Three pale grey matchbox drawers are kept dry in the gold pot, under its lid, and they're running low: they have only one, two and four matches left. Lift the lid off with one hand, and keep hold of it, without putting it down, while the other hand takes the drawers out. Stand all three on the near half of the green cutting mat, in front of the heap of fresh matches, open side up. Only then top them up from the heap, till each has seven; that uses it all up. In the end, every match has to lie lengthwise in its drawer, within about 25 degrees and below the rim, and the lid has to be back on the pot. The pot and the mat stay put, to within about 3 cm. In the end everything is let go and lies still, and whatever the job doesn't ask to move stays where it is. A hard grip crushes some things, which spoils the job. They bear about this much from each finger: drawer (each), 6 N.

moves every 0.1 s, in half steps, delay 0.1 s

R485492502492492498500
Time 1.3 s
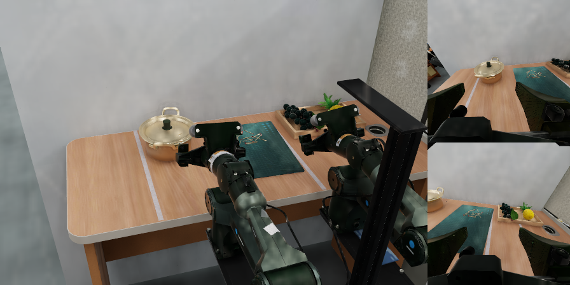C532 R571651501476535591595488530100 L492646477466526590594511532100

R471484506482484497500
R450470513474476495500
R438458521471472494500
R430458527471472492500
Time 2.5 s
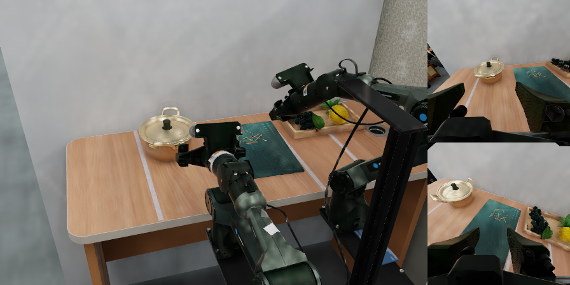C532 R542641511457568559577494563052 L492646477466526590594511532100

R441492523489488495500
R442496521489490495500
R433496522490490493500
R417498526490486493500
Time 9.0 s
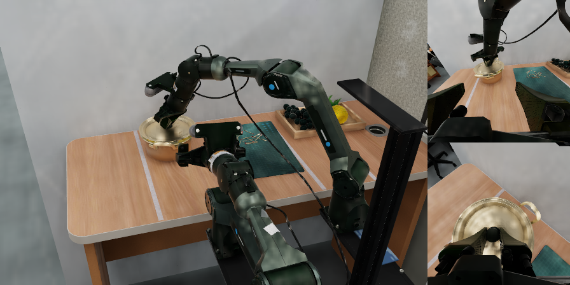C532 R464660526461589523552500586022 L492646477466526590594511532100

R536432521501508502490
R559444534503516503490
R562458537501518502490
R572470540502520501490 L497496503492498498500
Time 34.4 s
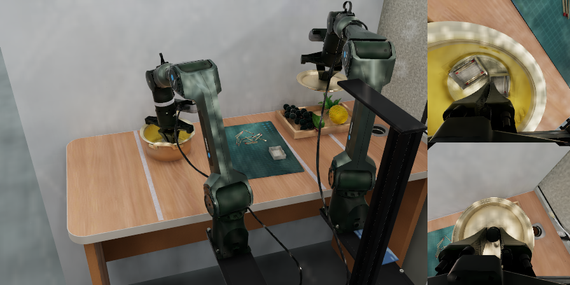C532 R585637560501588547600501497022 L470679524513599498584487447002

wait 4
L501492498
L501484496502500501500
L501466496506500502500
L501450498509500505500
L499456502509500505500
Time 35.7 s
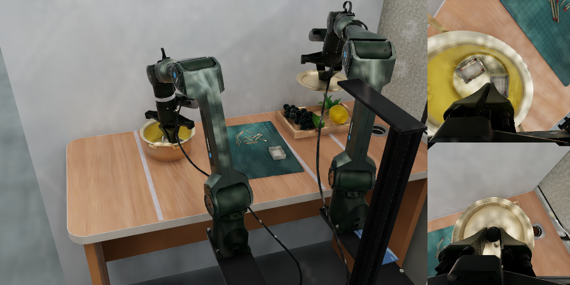C532 R585637560501588547600501497022 L470674523512599501584491446001

L499488502
L499490502
L499492502
L498494501
L498496501
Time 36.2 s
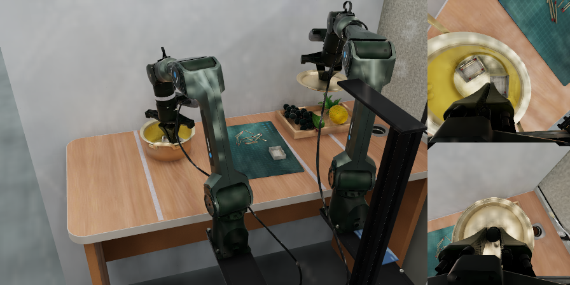C532 R585637560501588547600501497022 L470673523512599501584491446001

L499498504
L499498504
hold
hold
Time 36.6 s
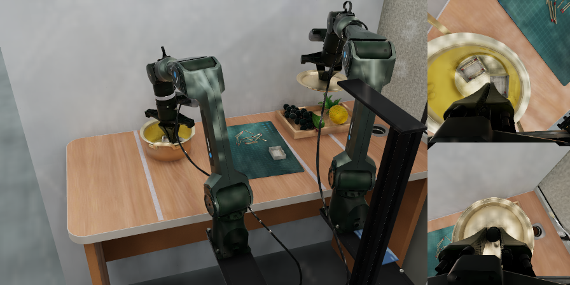C532 R585637560501588547600501497022 L470673524511599501584491446001

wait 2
L499484502504496501500
L497468503508494502500
L499430502519488506500
L502398501527482508500
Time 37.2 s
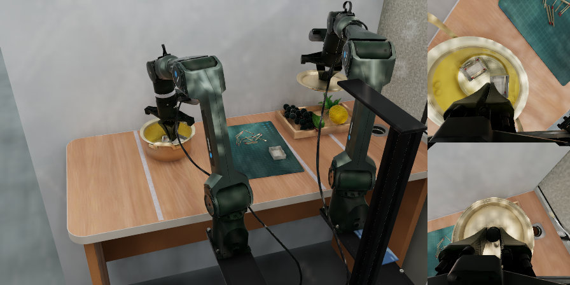C532 R585637560501588547600501497022 L470670524510599505585494447001

L528402496525474507500
L554422493518470503500
L576468489505468497500
L586498490498468493500
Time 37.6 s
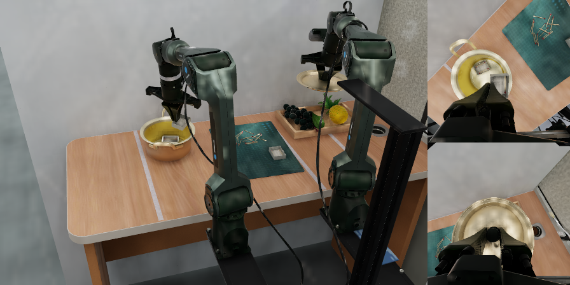C532 R585637560501588547600501497022 L475653523505598518591503459001

L582516490492470491500
L582520490492470493500
L582518490492472493500
L584518489492472493500
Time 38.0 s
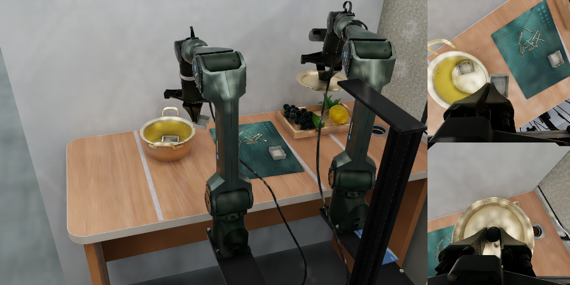C532 R585637560501588547600501497022 L489654522506599515596498474001

L560514493495478496500
L560516493495478496500
L567516492495476494500
L580518490493474494505
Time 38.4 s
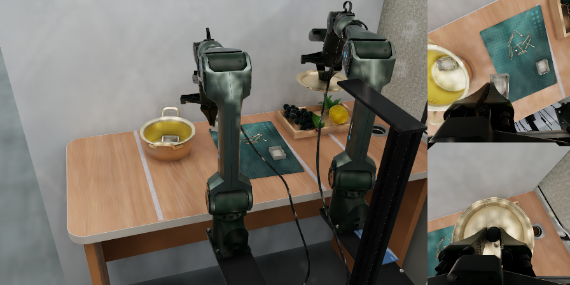C532 R585637560501588547600501497022 L501655520508599511599494487001

L560514493495480494505
L563518491493476494500
L571524492492470491500
L569524491492470491500
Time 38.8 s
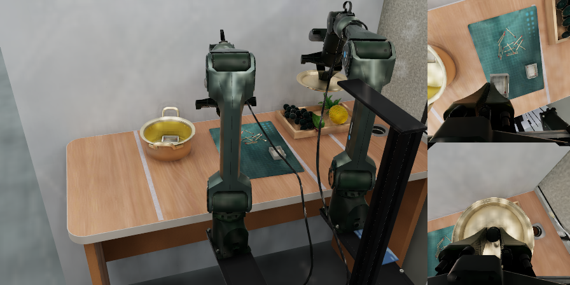C532 R585637560501588547600501497022 L512657518509599508600491499001

L567542492494476492500
L560556495495480494500
L554564495497484497500
L538552497496488499500
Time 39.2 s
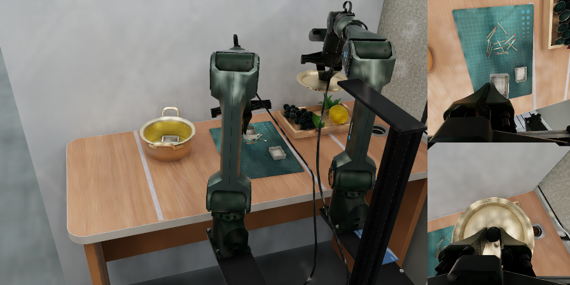C532 R585637560501588547600501497022 L522662517512599507598487512001

L526548497498490499500
L520548497498490499500
L518548497498490499500
L515544498498492499500
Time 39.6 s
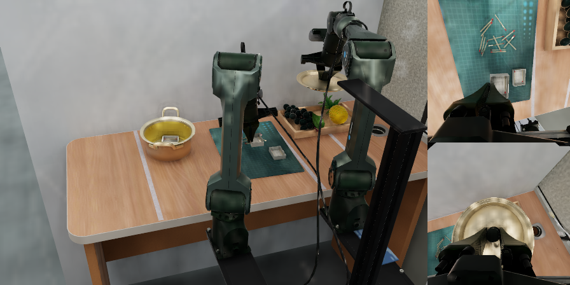C532 R585637560501588547600501497022 L527668517512599508598487517001

L513538498498494499500
L511536497
L511534497498496499500
L511534497498494499500
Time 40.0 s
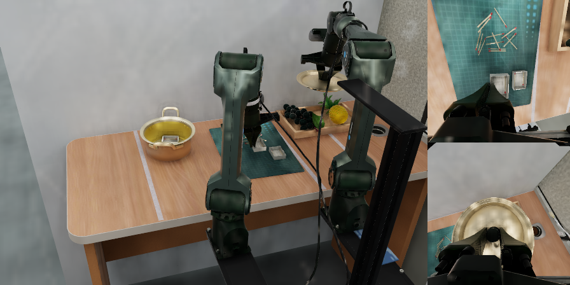C532 R585637560501588547600501497022 L528672517512599508597487520001

L509532496498494499500
L507528496
L506524495
L506520495
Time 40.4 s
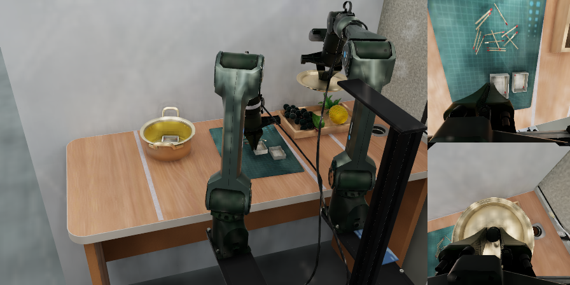C532 R585637560501588547600501497022 L529674517512599509597487522001

L504518495
L504516495
L504516495
L504516495
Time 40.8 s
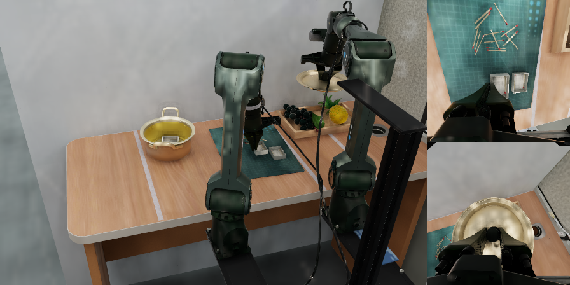C532 R585637560501588547600501497022 L530674517512599509597487522001

L501514496
L501508498
hold
hold
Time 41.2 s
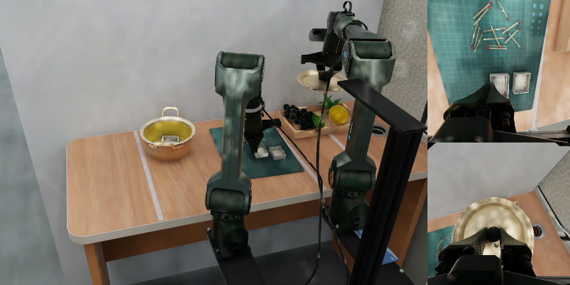C532 R585637560501588547600501497022 L530676516512599508597487523001

hold
L499510498496500501500
L500520494491500502500
L500520494493500502500
L499512496
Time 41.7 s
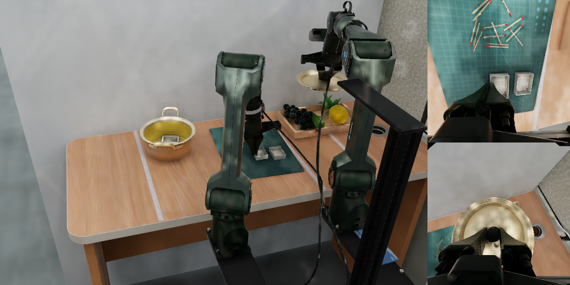C532 R585637560501588547600501497022 L530679516511599505597488523002

L498504499
hold
hold
hold
L498502499498500499511
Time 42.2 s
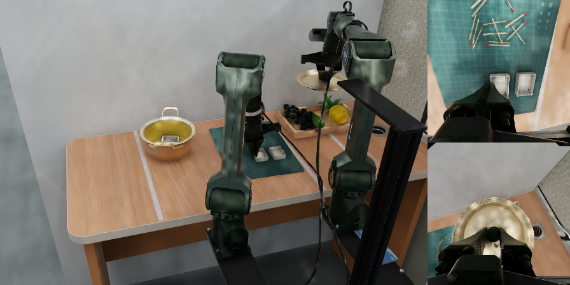C532 R585636560501588547600501497022 L530679515511599504596488523002

L498502499498500499511
L498500499500500500505
hold
hold
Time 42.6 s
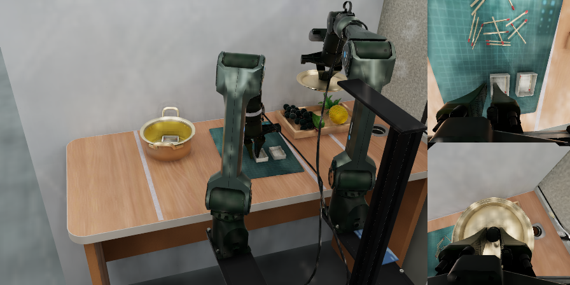C532 R585636560501588547600501497022 L530680515511599504596488524012

hold
L500476500
L498456499500502500500
L484432504500492500500
L470418510502482501500
L443406517502470501500
L424398519502466501500
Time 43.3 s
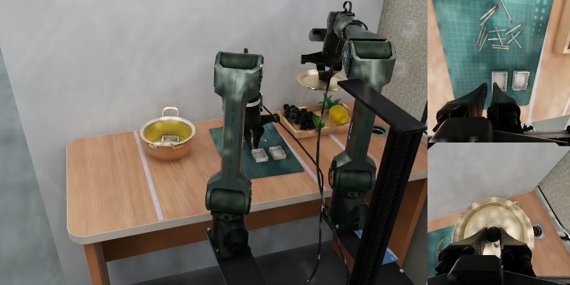C532 R585636560501588547600501497022 L528671516512599504595488529012

L420418518504462501508
L427442516506460502508
L427466516506458500500
L421474523506458500500
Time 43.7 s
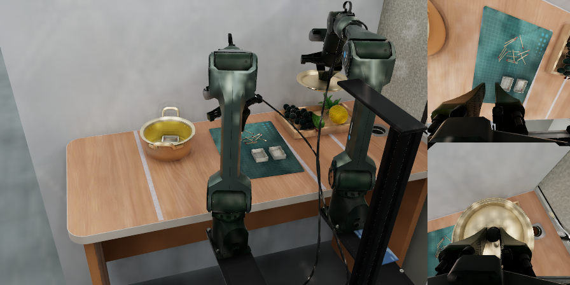C532 R585636560501588547600501497022 L516660519511599507586487549019

L434478520506468500500
L432478520506468502500
L425482520506466502500
L435484516504470501500
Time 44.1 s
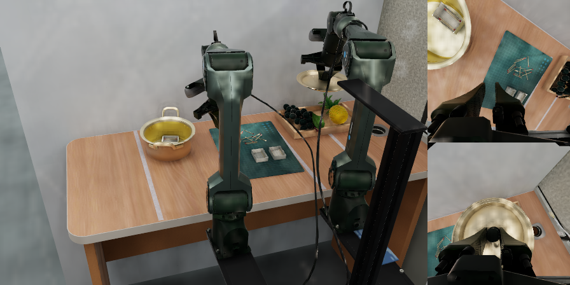C532 R585636560501588547600501497022 L504657522509599513575485565019

L430486517502468499500
L424486519502466499500
L433488516502470501500
L430488517504468501500
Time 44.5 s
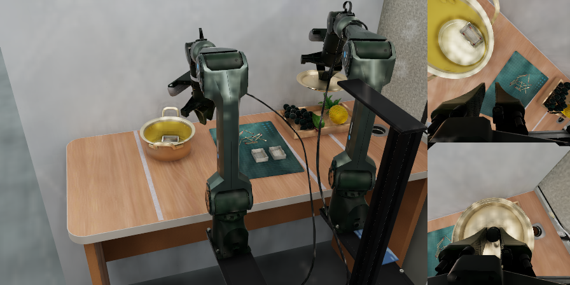C532 R585636560501588547600501497022 L492655525507598517562483577019

L424488518504466501500
L433488516502470501500
L427486516502468499500
L422486517504464499500
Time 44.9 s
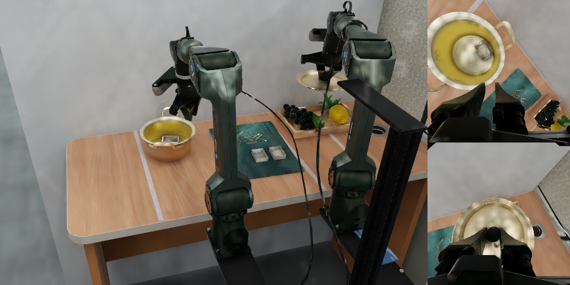C532 R585636560501588547600501497022 L481654528504598520547481586019

L436490513504472501500
L442498512504468501500
L444504515504466501500
L452532515501466498500
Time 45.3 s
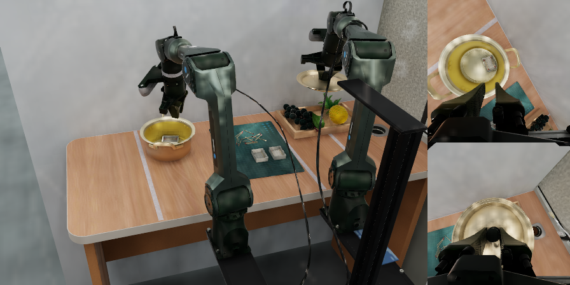C532 R585636560501588547600501497022 L472654530501598522531479593019

L457554512498470499500
L466564511496474499500
L477550506496482499500
L487544502496486499500
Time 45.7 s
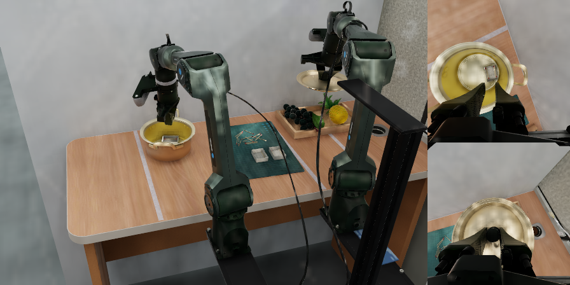C532 R585636560501588547600501497022 L466662532500598521515480597019

L492538500498490499500
L494536500498490499500
L494532500498492501500
L496526501498492501500
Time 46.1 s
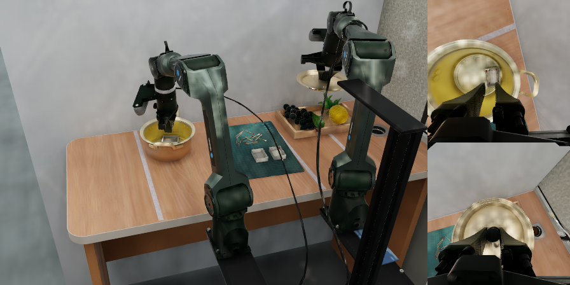C532 R585636560501588547600501497022 L465668532500598519509481598019

L496522501498494501500
L496520501
L496520501499496502500
L496520499498496501500
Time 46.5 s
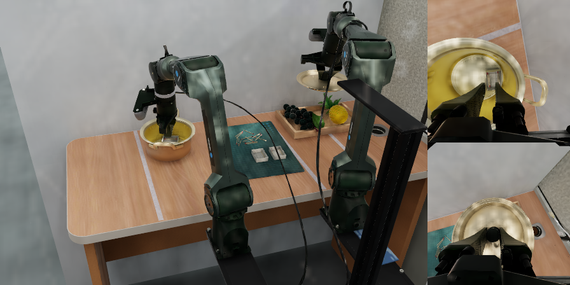C532 R585636560501588547600501497022 L465672532499598518505482598019

L498516499
L498510499
L498504499
hold
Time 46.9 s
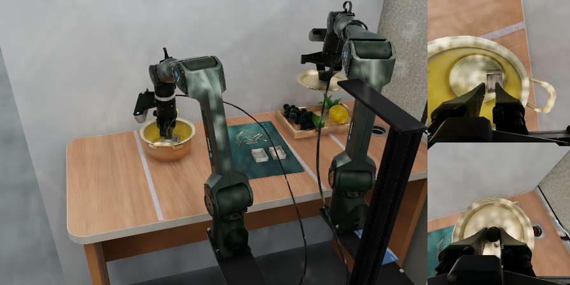C532 R585636560501588547600501497022 L465674532499598517503483598019

hold
hold
hold
hold
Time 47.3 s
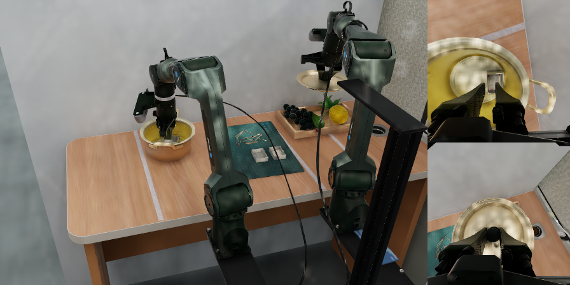C532 R585636560501588547600501497022 L464674532499599517504483598019

L503520497497500497500
L502534492493500496500
L502532492493500496500
L502522494
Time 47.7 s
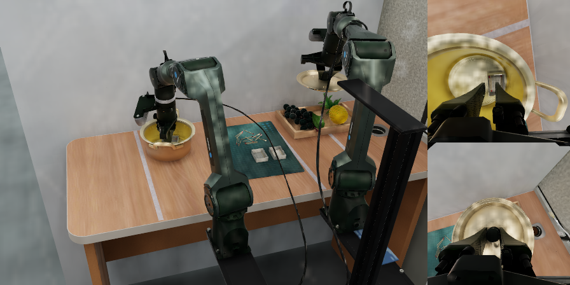C532 R585636560501588547600501497022 L465677531500599515504485599019

L501512498
L500504500
hold
hold
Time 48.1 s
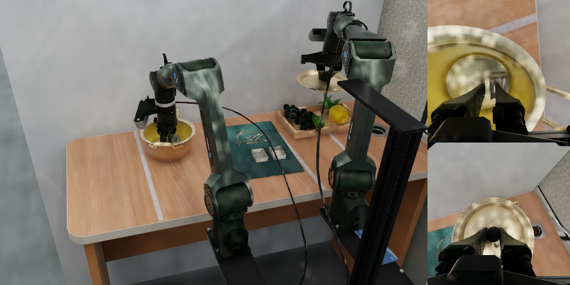C532 R585636560501588547600501497022 L465679531500599513503487599019

hold
L500500500499500498486
L500500500498500499486
hold
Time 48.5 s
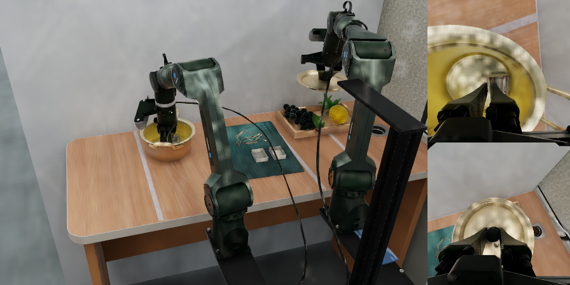C532 R585636560501588547600501497022 L465680531500599513503487599006

hold
hold
hold
hold
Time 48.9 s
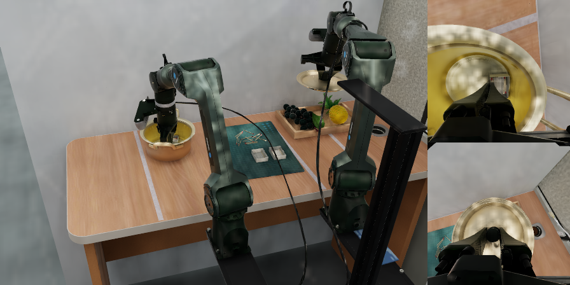C532 R585636560501588547600501497022 L465680531500599513503487599002

hold
L501490498
L501482498
L501466498
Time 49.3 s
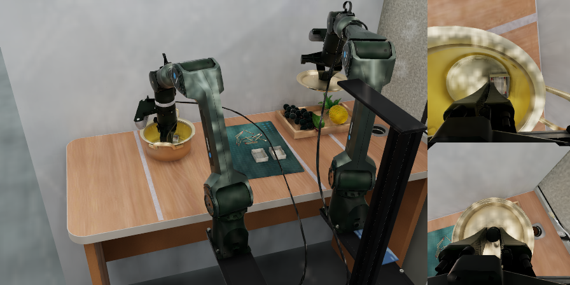C532 R585636560501588547600501497022 L465679531501599513503487599002

L500450500
L498456501
L498470501
L498484499
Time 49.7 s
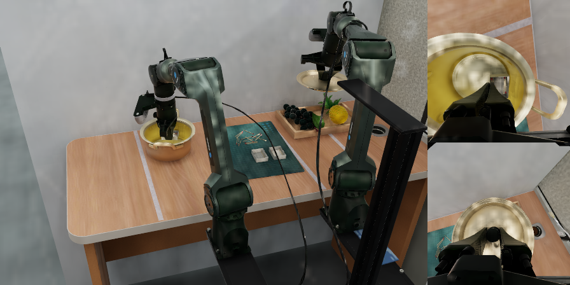C532 R585636560501588547600501497022 L465675530501599512503488599002

L498488499
L498488501
L498488501
L498490501
L500492500
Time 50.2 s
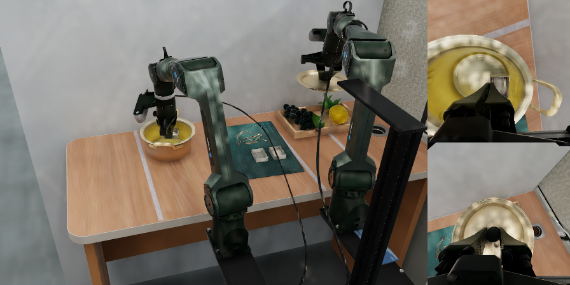C532 R585636560501588547600501497022 L465674531501599512503488599002

hold
hold
hold
hold
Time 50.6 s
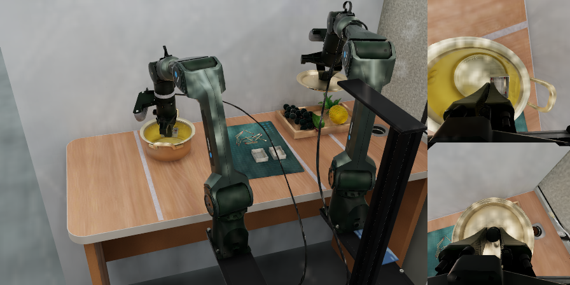C532 R585636560501588547600501497022 L465673531500599513503487599002

L501486498502504499500
L501470498504508501500
L502430499509518505500
L504396499513528506500
L522400496513538506500
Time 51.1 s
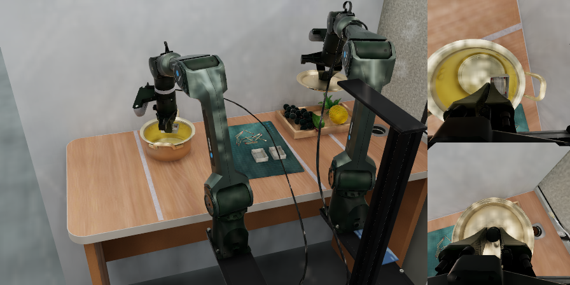C532 R585636560501588547600501497022 L465666530499599515509485598002

L540418491511542505500
L554458485504546501500
L563486483498548499500
L575508478494550498500
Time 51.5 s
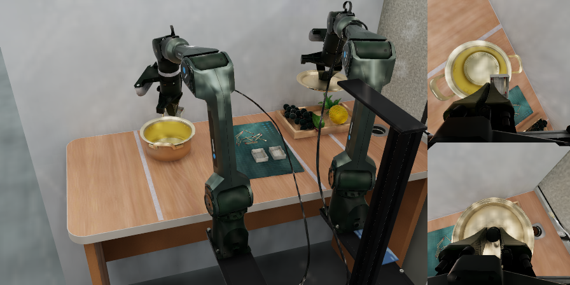C532 R585636560501588547600501497022 L470653529500598521531480593002

L584516475494550498500
L589518474494552498500
L589518474496552499500
L558512486498536499500
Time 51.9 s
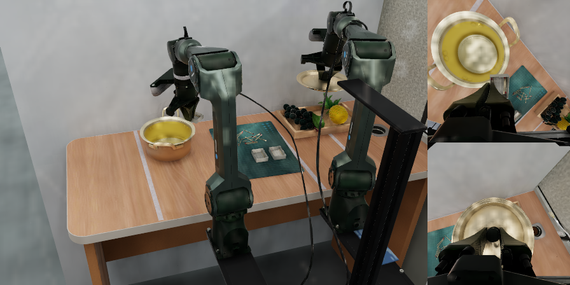C532 R585636560501588547600501497022 L484655524506599516556484581002

L558512486498534499500
L567514484498538499500
L554512487501532498500
L556512485499534498500
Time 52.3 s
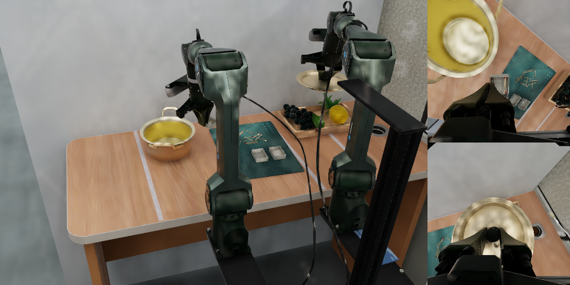C532 R585636560501588547600501497022 L494656520508599511571486569002

L565514485499538498500
L567520484498546499500
L565524484496548499500
L559540484498542499500
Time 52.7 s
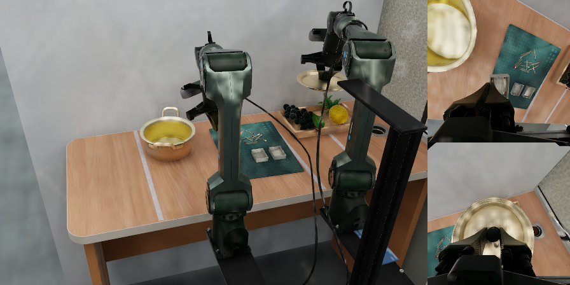C532 R585636560501588547600501497022 L503659517511599507585487552002

L554552487501532498500
L549554489501524498500
L537550494502520499500
L528548498501516498500
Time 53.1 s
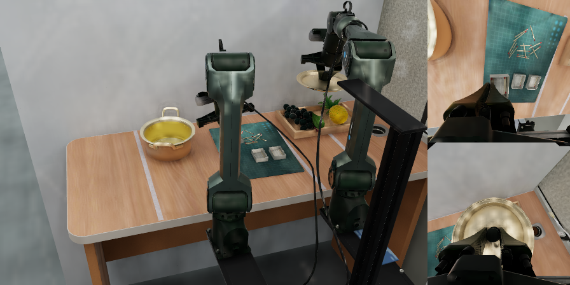C532 R585636560501588547600501497022 L511665514511599504593488536002

L519546499501514498500
L517542499499510498500
L515536500499508498500
L513532500499508498500
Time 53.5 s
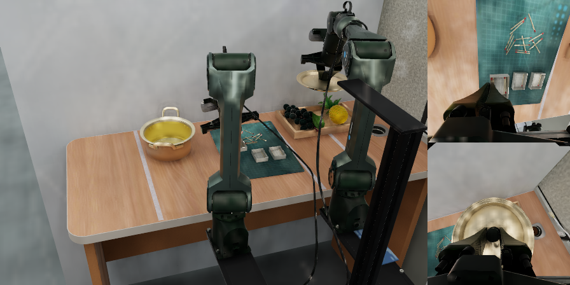C532 R585636560501588547600501497022 L514670513511599504595488529002

L513530500499508498500
L513530498499508498500
L513530498499506498500
L511528499
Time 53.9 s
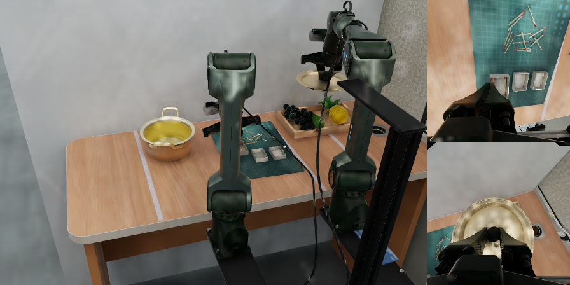C532 R585636560501588547600501497022 L515673513512599504596488526002

L509522498
L506516500
L506514500
L506514500
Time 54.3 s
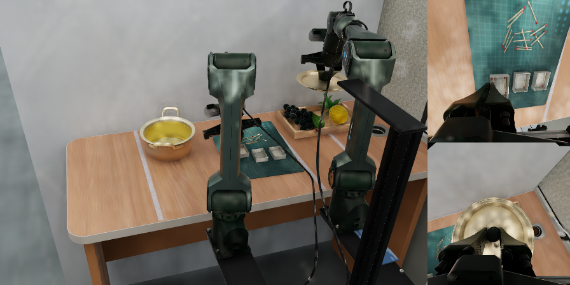C532 R585636560501588547600501497022 L516675513512599504596488525002

L506514500
L504510499
L502506499
hold
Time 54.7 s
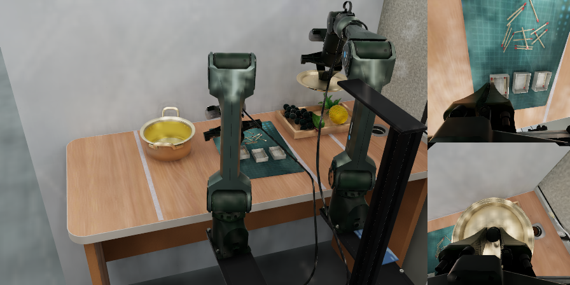C532 R585636560501588547600501497022 L516676513513599503596487524002

hold
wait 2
L501512496496502501500
L500522494492502500500
L500522494492500500500
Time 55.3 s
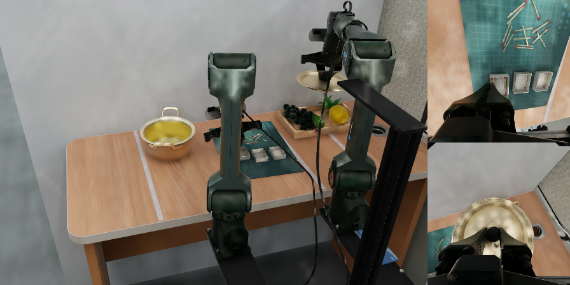C532 R585636560501588547600501497022 L516677512513599502596487524002

L499516496
L499506498
hold
hold
